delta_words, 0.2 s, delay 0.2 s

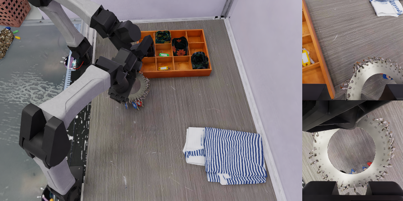R -118 732 363, 8 97 24, 93 2 -36, 13. L -72 734 503, 51 80 -33, -35 -16 -92, 27. Camera 832, 0 89 45, 100 0 0

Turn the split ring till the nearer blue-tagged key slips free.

R left 1 up 3 away 2 ccw 1 tipright 1 L left 4 down 6 away 5 tipaway 1 ccw 1 tipleft 1 close 27
